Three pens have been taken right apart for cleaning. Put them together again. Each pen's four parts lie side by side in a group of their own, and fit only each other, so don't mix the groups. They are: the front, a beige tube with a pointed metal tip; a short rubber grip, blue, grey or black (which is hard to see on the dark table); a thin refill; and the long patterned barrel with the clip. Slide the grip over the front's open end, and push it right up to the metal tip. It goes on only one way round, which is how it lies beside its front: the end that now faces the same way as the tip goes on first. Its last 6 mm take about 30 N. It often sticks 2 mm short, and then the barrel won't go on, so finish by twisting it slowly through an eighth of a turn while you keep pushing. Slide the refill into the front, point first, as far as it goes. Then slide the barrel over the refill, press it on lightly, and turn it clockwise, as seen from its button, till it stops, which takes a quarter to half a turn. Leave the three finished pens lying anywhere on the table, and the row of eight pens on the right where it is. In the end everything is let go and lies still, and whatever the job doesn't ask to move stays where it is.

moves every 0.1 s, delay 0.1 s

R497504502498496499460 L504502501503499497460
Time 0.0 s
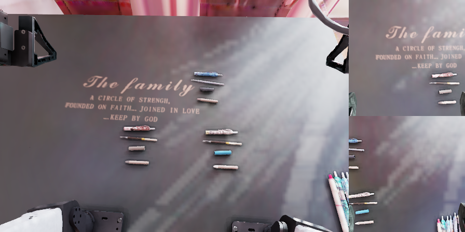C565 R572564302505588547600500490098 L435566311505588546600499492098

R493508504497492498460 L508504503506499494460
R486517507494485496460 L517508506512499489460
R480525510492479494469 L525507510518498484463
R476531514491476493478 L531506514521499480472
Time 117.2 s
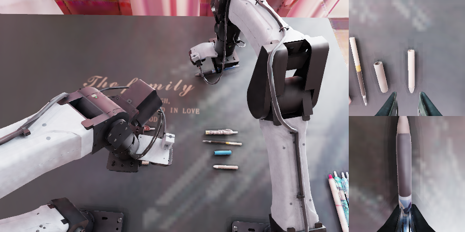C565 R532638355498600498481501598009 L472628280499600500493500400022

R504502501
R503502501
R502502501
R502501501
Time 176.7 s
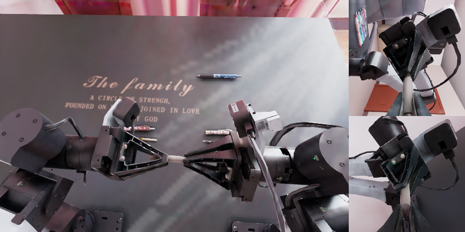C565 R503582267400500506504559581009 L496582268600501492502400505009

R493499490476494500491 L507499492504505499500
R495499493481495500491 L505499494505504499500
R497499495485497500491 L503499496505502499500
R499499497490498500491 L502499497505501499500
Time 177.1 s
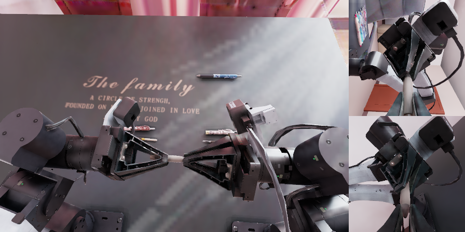C565 R503582268400500506504570571009 L496582268600501492502400506009

R501499499492499500491 L500499499505500499500
R503499501493500500491 L499499501505499499500
R503499501493500500491 L499500501505499499500
R502499500494500500491 L500500501505500499500
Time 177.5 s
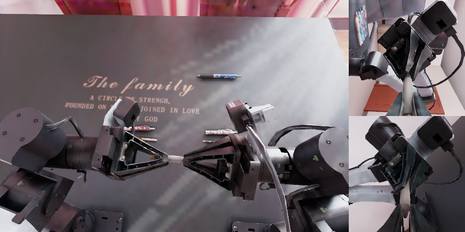C565 R503582268400500506504572569009 L496582268600501492502400506009

R502499500494500500491 L500500501505500499500
R502499500494500500491 L500500501505500499500
R502499500494499500491 L499499500506499499500
R502499500495499500491 L499499500506499499500
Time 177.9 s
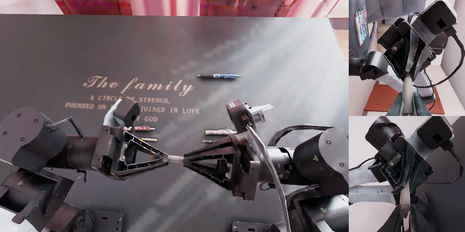C565 R503582268400500506504572569009 L496582268600502492502400506009

R502499500495499500491 L499499501505499499500
R502499500495499500491 L500500501505500499500
R502499500495499500491 L500500501505500499500
R502499500495499500491 L499500501505499499500
R502499500495499500491 L499499501505499499500
R502499500495499500491 L499499501505499499500
R502499500495499500491 L500500501505499499500
R502499500495499500491 L500500501505499499518
R502499500495500500491 L500500501505499499518
R501499500497500500491 L500500501504500499512
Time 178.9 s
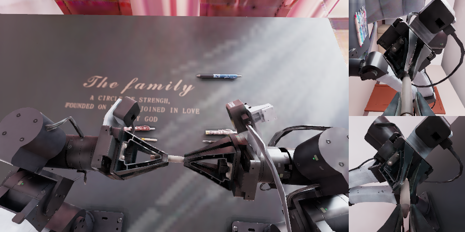C565 R503582268400500506504575566009 L496582268600501492501400504020

R500496499 L500502500
R500495499 L500503500
R500496500 L499502499
R504496500 L495503500
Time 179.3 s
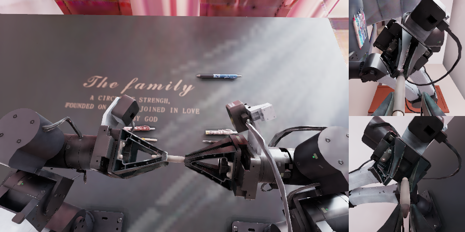C565 R503583268400501506505577564009 L496581268600501492501400500026

R508496499 L492503500
R511497499 L489503503
R511497498 L489504504497502501500
R511499507502501501491 L492507508499501502500
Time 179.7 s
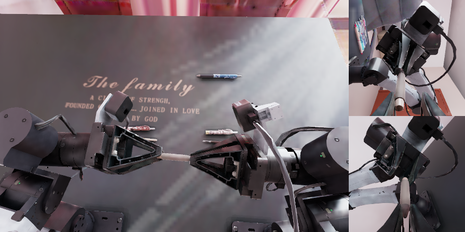C565 R506582268400500507505577564009 L493581271600500496500400498026

R512501517502503501491 L496508511501499502500
R515505528503507500491 L498511512505497504500
R518508534504511500491 L498514512507494506500
R518506532507511500491 L497514512508492507500
